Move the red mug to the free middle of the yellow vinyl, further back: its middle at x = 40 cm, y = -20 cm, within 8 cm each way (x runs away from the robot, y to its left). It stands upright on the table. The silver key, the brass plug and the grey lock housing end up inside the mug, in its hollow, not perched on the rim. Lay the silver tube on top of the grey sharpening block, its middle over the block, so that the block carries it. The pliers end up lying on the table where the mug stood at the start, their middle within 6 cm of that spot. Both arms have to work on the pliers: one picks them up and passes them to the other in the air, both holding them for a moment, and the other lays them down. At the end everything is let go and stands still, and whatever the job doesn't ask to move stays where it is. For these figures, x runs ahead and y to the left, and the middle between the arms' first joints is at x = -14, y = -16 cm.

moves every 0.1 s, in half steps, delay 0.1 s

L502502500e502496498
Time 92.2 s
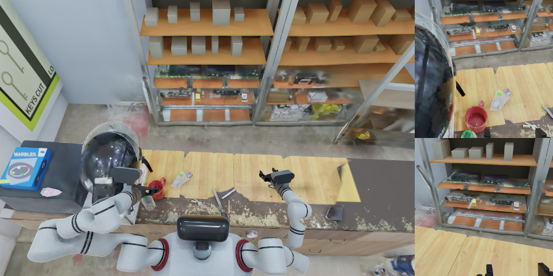C556 R581795397481557580597500523063e588780289 L441737350511583555599498483063e385690293

L506506498492500502500e510484494
L510512494484500505500e524466491
L518516495478498505500e538452490
L522524501474496503500e550442496
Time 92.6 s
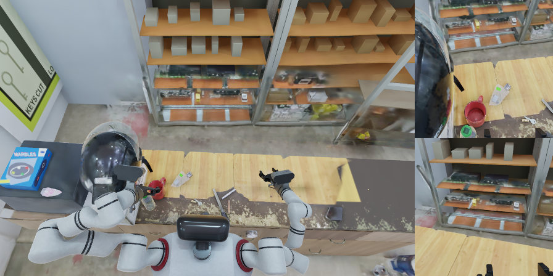C556 R581795397481557580597500523063e588780289 L443739350509587549599499483063e389685292

L527534511470496503500e562438507
L529544521468494503500e577436525
L530554537468490501500e588440544
L526570551470490501500e591454564
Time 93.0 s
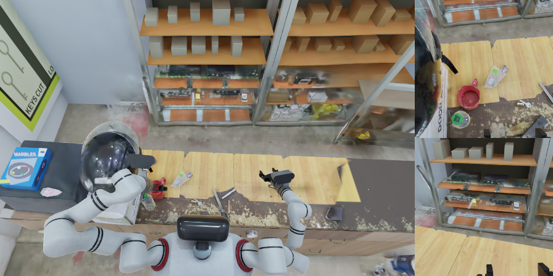C556 R581795397481557580597500523063e588780289 L449746353507595531599497486063e402673295

L517588563472488501500e592470584
L505604570474488501500e586492600
L491620572478488503500e579514609
L481632565480490503500e567534611
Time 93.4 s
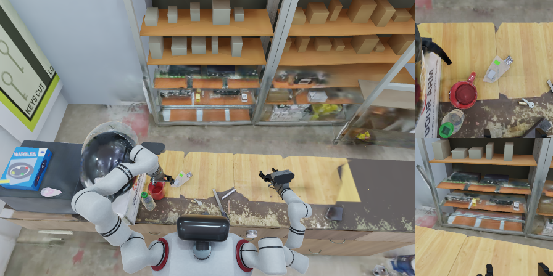C556 R581795397481557580597500523063e588780289 L452764367505599514600496493063e420669312

L472638555484492505500e555550606
L466636542486494505500e542562596
L465626528488496505500e532566581
L469608517490496504500e523560563
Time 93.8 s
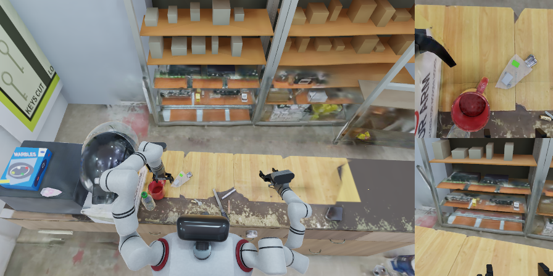C556 R581795397481557580597500523063e588780289 L447790378502600504600498497063e431678332

L476582509494500504500e514548545
L486550503e507530526
L494520500e502512510
L500504500
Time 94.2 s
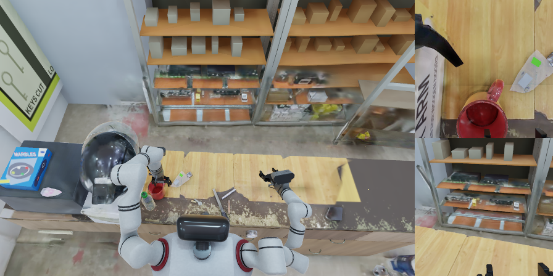C556 R581795397481557580597500523063e588780289 L442804380500600500600500497063e433686340

L500502500
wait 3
R484506495490510504500
R467514487480518507500
R455514486476518507494
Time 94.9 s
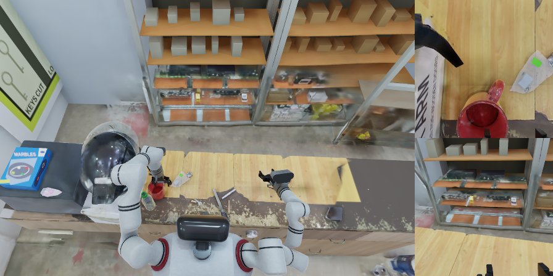C556 R580796396483559579598503518063e588780290 L442805380500600501600500497063e433687340

R457514486476522507494
R455514486476522507494
R453516484474522507500
R453514486474520507495
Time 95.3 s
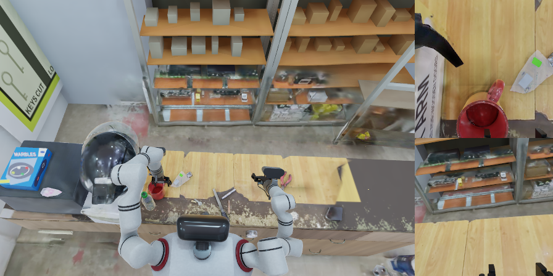C556 R570800392492573568599513498057e584779304 L442805380500600501600500497063e433687340

R453512486476520507500
R453514486474522509495
R451514484474522509500
R451512484474520509500e478470557
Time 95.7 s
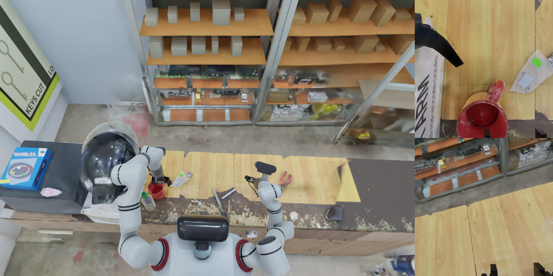C556 R561803388497584553596517478052e577776319 L442805380500600501600500497063e433687340

R453514484474520509500e484468551
R457512486476520507495
R453514484474522507495
R451514482474522509494
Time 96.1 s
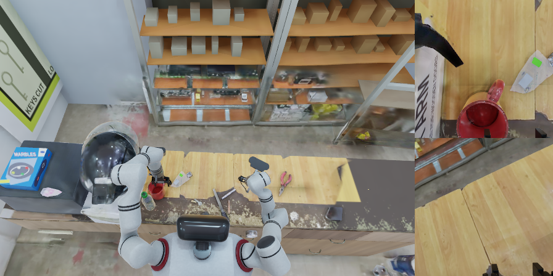C556 R552807385499593537589518458048e572770329 L442805380500600501600500497063e433687340

R451514484476520509500e481472533
R453514484476520509495e489470528
R459510486476518509500
R461510488478518509500
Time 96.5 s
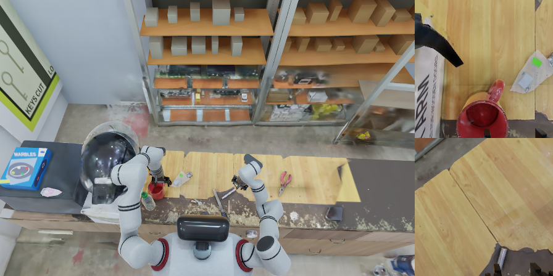C556 R543810381497598519579514441042e566765335 L442805380500600501600500497063e433687340

R459510486480518509500
R463510486482516507500e495478516
R466510489482514507500e503476516
R474506493484512507495
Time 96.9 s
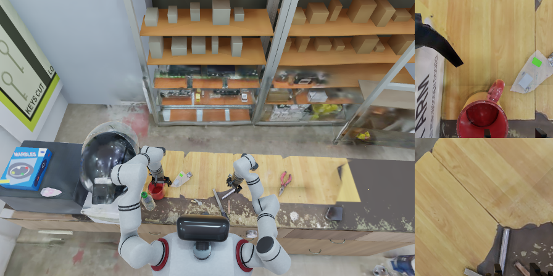C556 R536812378493600507571510430041e562762339 L442805380500600501600500497063e433687340

R474506493486512507495
R482504495492508504500
R484504495494506502500e508486508
R484504495492506502500e512482509
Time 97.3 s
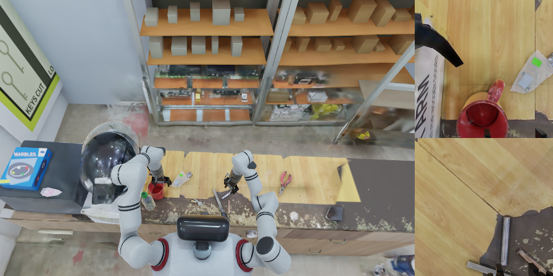C556 R531814377490599498564505423037e561759341 L442805380500600501600500497063e433687340

R488502499494506504500
R488502499494506504500
R486504495492506502500
R482502495492508502500
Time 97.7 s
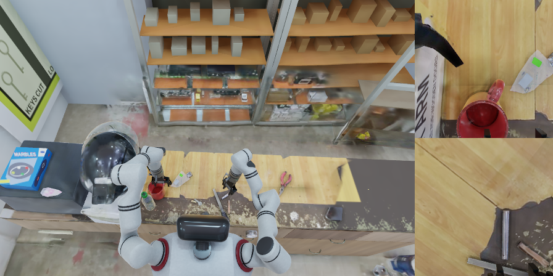C556 R528815376488599493560502420037e562756342 L442805380500600501600500497063e433687340

R486502497494506504500e506486506
R492500498e512490503
hold
hold
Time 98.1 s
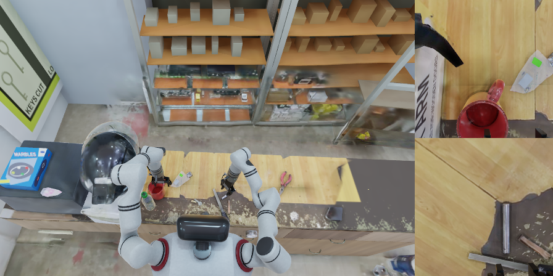C556 R526815375485598490558500418037e562755343 L442805380500600501600500497063e433687340

hold
R504508502 L500508500498500500491
R506516504 L500516500498500500491
R508518504500500498495 L502520498500500500485
R508518506500500498495 L502520500502500500490
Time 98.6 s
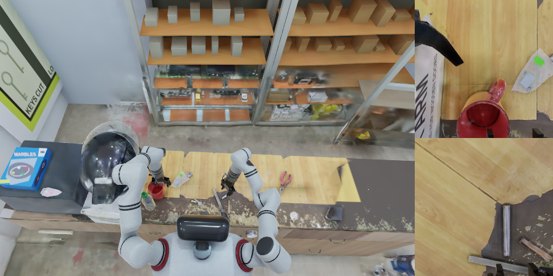C556 R527817375485598490557500418036e563755343 L442807380500600500600500497053e434688341

R506518504 L500522500500500500485
R508520504e516498499 L498522500500500500490
R506520504e516496499 L500520502500500500487
R508516506 L502520500500500500491
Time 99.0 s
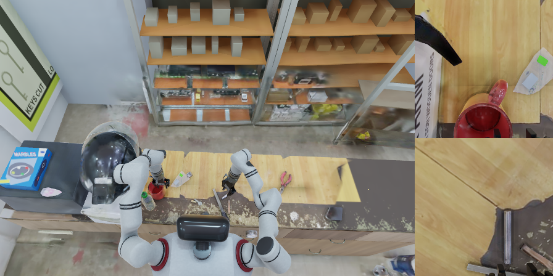C556 R528821376486599490558500418033e564756342 L442811380500600500600500497036e434690343

R508516504 L502520502500500500494
R508518504 L502520500
R508518506 L502520502
R506518504 L502520502
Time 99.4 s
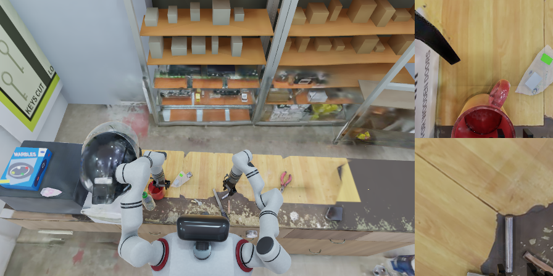C556 R530824377486598490558500418033e565756342 L442816380500600500600500497029e435693345

R506518504 L502518502
R506520504500498500500 L502514502
R508520504500498500495 L502508502
R508518504500500500495
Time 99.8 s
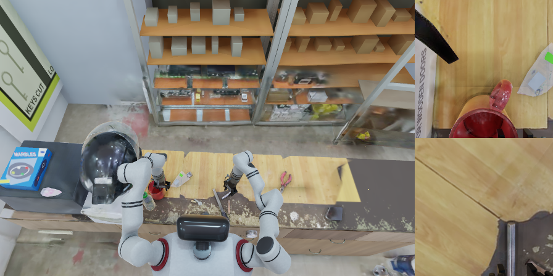C556 R531828378486598490558500419032e565757341 L442819380500600500600500497029e435695346

R506518504500500500495
R506520502
R504520502
R504520500
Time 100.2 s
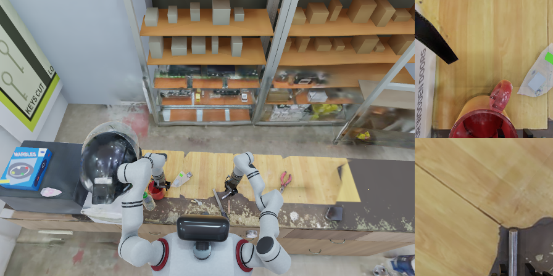C556 R532831379486598490558500419027e566757341 L442819380500600500600500497029e435695346

R500520500500500500493
R500520498500500500493
R498516498 L500498502
R498514498
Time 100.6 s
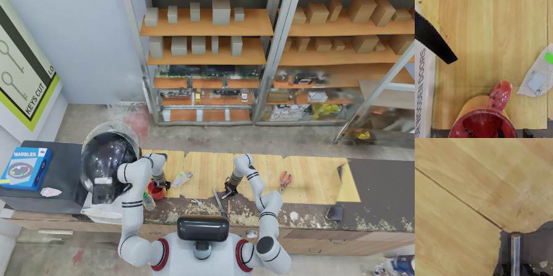C556 R532835379485598490558500418021e565759340 L442819380500600500600500497028e435695346

R500508498
R500504498
R500502500500498498479 L500500498500500500472
R500502500500498498479 L500500500500500500472
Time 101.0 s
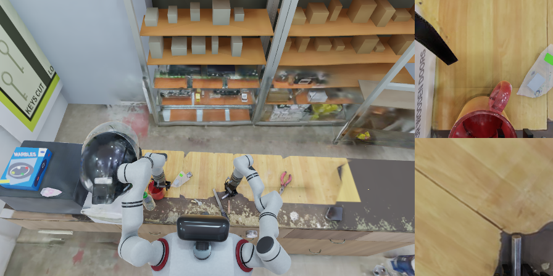C556 R532836379486598490558500418016e565759340 L442819380500600500600500497022e435695346

R498502500500498500489 L500500500500500500484
R500502500500500500489
R500502500500500500489
hold
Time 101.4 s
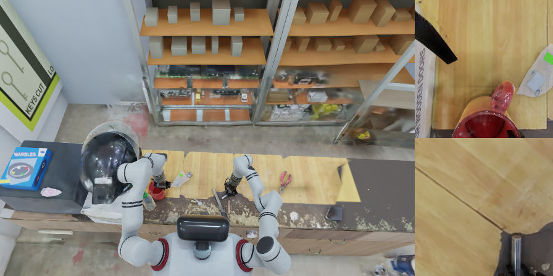C556 R532836379486598490558500419011e565759340 L442819380500600500600500497004e435695346

R500490500 L500492500
R500478500 L500484500
R500480500 L500486502
R500478502 L498486502
R500472500 L498482502
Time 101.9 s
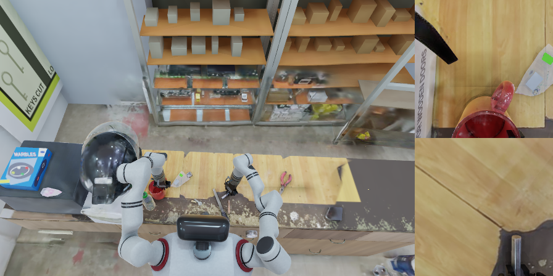C556 R532834379486598490559500419011e565758340 L443817380500600500600500497004e435694345

R500478502 L500486502
R500490500 L500490502
R500496500 L498490502
R498496500 L498490502
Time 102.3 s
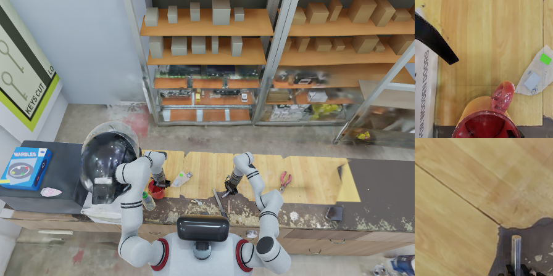C556 R532831379486599490559500419011e565757341 L443815380500600500600500498004e434693344

L498490502
L500488502
L500492502
hold
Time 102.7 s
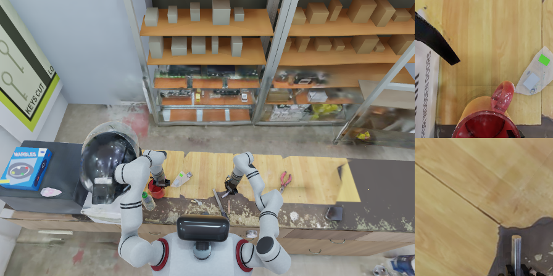C556 R532831379486598490559500419011e565757341 L443813380500600500600500498004e434692344

hold
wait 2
R494482494500498500490
R485464487500494500490
R475472479500480500490
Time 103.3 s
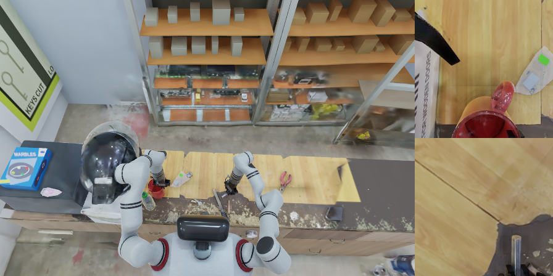C556 R532829378486598490559500419011e565757341 L443813380500600500600500497004e434692344

R469488471500466500490
R458498462500462500490
R452500458500462500490
R452500456498462500490
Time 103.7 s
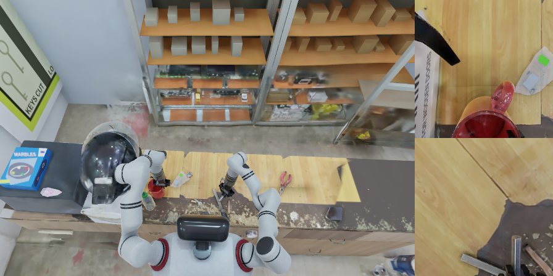C556 R525825372489599487576500435011e562757342 L442813380500600500600500497004e434692344

R452500458498462500490
R452500458500462500490
R452500458500460500490e478492505
R452500458500460500490e476488507
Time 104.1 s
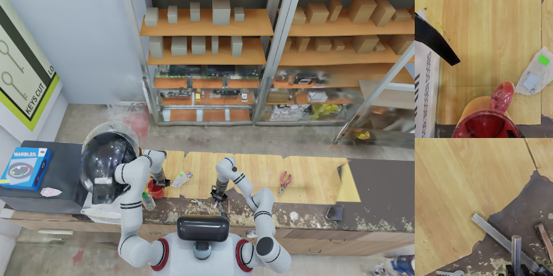C556 R515825363493599484591500458011e556757342 L442813380500600500600500497004e434692344

R452498462500462502490
R452500460500462500490
R452500458500462500490
R454498460500464500490e468482505
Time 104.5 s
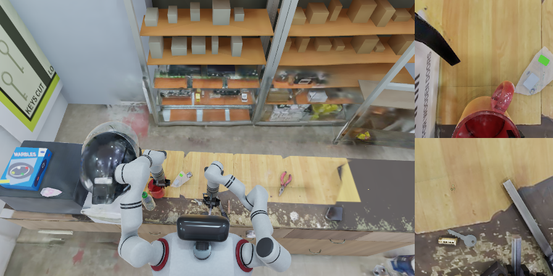C556 R506825356498599483599500485011e550755343 L442813380500600500600500497004e434692344

R458500462498466500490e468476507
R459498468500468502490
R461500468500470500490
R463500468500470500490
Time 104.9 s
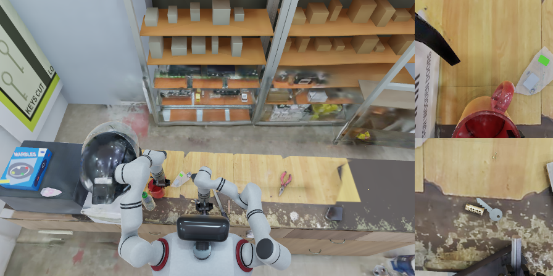C556 R498824348502599483600500509011e543752343 L442813380500600500600500497004e434692344

R467500469500472500490e468478501
R471502473500474500490e472476503
R471502479500474500490
R477510483500482500490
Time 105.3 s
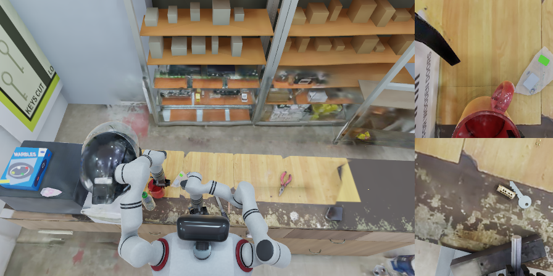C556 R491824343505599484596500529011e537749343 L442813380500600500600500497004e434692344

R481516483500488500490
R492522490
R496526496e500494502
R500524500e504490506
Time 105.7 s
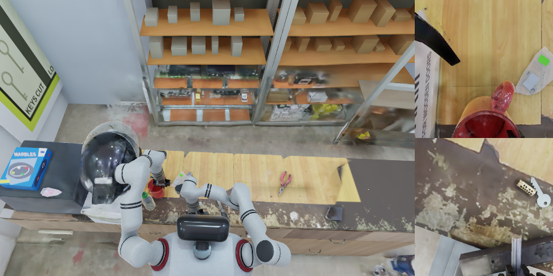C556 R488828340507598484593500536011e533749342 L442813380500600500600500497004e434692344

R498516502
R498512502
R500512500
R500508500
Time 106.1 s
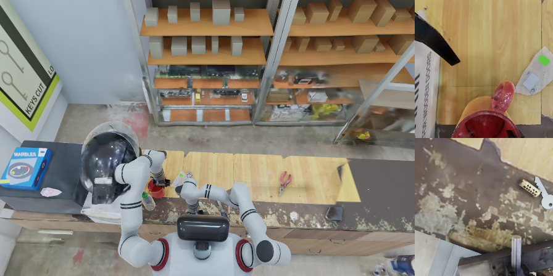C556 R488831340506598484593500536011e533748343 L442813380500600500600500497004e434692344

R500506502e502484508
R500504502500500500514e502480510
R500500504500502502512
R500502502500502500509
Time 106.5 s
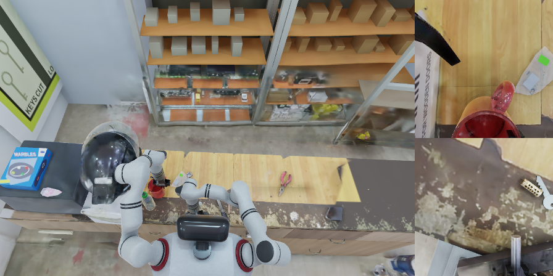C556 R488831340506598484593500536017e533746343 L442813380500600500600500497004e434692344

hold
R500486502
R498470504e501468512
R496460508e501460512
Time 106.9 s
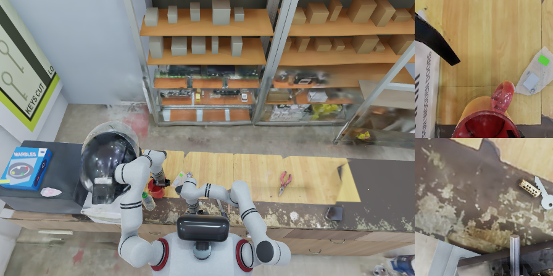C556 R488830340507598484594500535021e533745344 L442813380500600500600500497004e434692344

R496460510
R498476506
R500492502
hold
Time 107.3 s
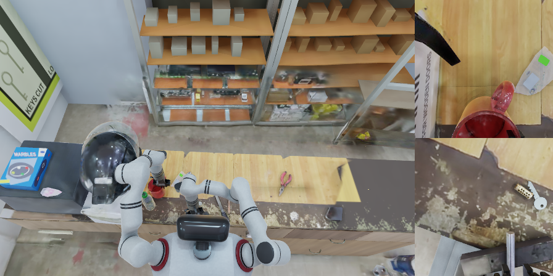C556 R488824341507598484593500536021e533740345 L442813380500600500600500497004e434691344

hold
L504500498500506500497e498500500
L514502493498520498497e498504502
L530504489494540498497e498510506
L539506486492554498497e496518510
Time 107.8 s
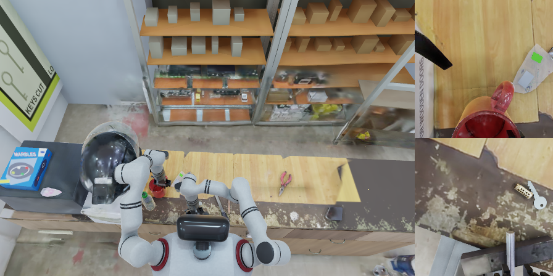C556 R488824341506598484594500535021e533740345 L444813380500600499599500486004e434692344

L547506486494568496497e497520512
L547504486494578496497e497522512
L550498492496582498497e497526514
L546496500498582498497e495528514
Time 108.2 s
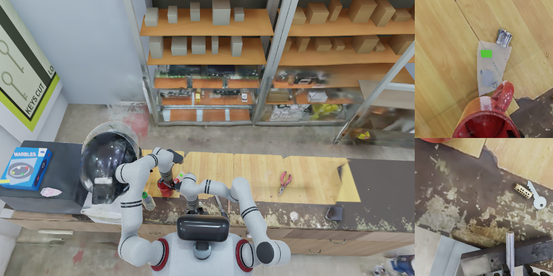C556 R488824341507598484594500535021e533740345 L454813378501600495578497438004e433696346

L542494506500580498497e495530512
L537490512502574498497e495528512
L531488517504566498497e494526510
L523490519504556498497e494524508
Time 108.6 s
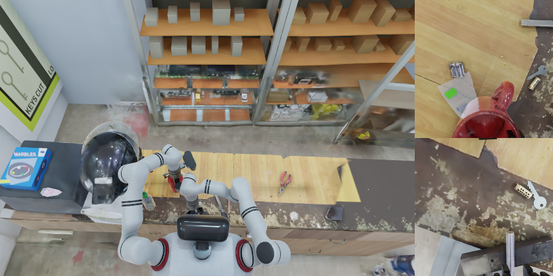C556 R488824341506598484594500535021e533740345 L463810381500600497531497405004e432701348

L519490517504544498497e494522506
L513492511504532500497e496516506
L506496506502518500497e498510504
L504502500500506500497e500506502
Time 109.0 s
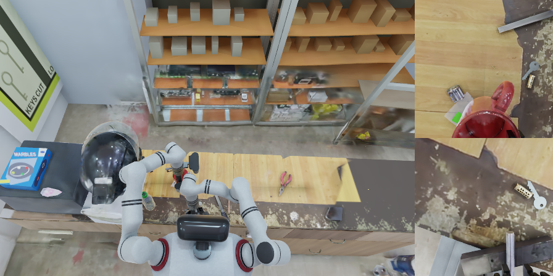C556 R488824341506598484594500535021e533740345 L466807384500600501502501400004e431705350

L502504498
L502502498
L502502498
L504502498
L502502498
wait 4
R501494512508494510500
R503488524519488517500
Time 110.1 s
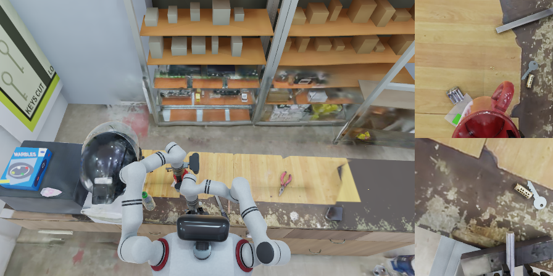C556 R487824341505599485593501536021e535740346 L466808384500600500501500400004e431705350

R510486536525488521500
R508484538525488523500
R508484540525488523500
R508484540525488523500
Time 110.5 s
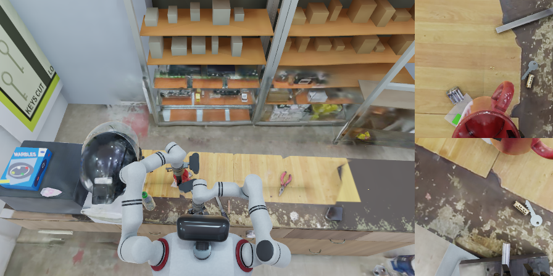C556 R488821346493600499589507544021e546739348 L466808384500600500501500400004e431705350

R508484538525486521505
R508482538525488521505
R508482538525488523505
R510484538525488523500
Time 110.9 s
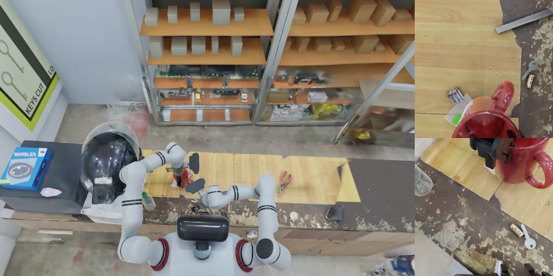C556 R489817353476596515583512555025e560740349 L466808384500600500501500400004e431705350

R510484538525488523500
R508482536525488523500
R510482536525488521500
R510482536525488521500
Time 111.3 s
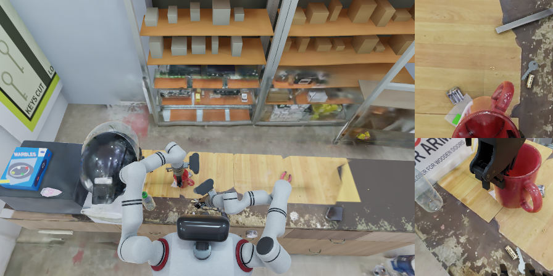C556 R490814360458586528574515566027e576744344 L466808384500600500501500400004e431705350

R510484536525488523500
R509484534525488523500
R509484534525488523505
R509482532523488523505
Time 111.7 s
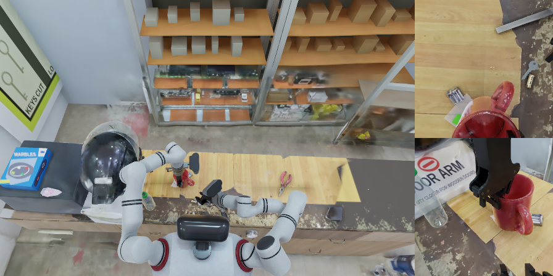C556 R490809368440570539563512577028e593749332 L466808384500600500501500400004e431705350

R511484532523490521500
R509484532523490521500e536508450
R509486526519490519500
R509488524517490517500
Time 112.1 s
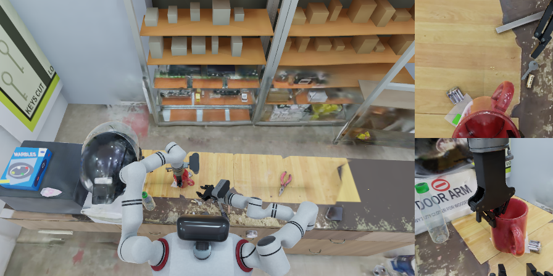C556 R492806374426552543554508584031e602751322 L466808384500600500501500400004e431705350

R505492514510494510500
R503492512508496508500
R501490512510494510500
R505494514512494509500
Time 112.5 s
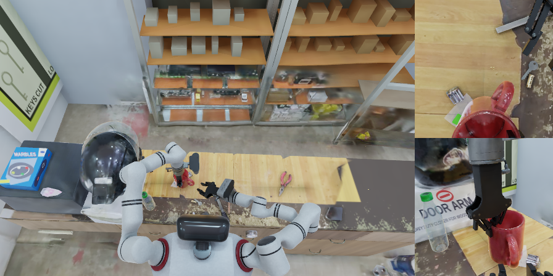C556 R492804378420542543549505587031e604749320 L466808384500600500501500400004e431705350

R503492512512494509500
R502492510510494508500
R500492510510494508500
R500492508508496506500
